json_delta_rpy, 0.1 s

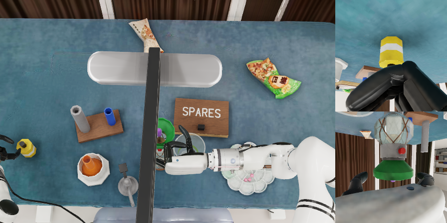R 375 -8 236, 83 49 -28, -51 86 -1, 100, tips -2 73 140, -10 163 144, -18 70 92, -34 75 80, -51 77 69. L 401 449 84, 49 -50 -71, 71 71 -1, 28, tips -1 97 119, 17 124 146, 20 69 88, 37 74 78, 53 77 69. Camera 7 -18 1209, 42 0 -91, 0 -100 0

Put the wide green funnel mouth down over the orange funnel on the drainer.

{"right": {"position": {"x": 2.1, "y": 1.4, "z": -1.1}, "grip": 0.99}, "left": {"grip": 0.34}}
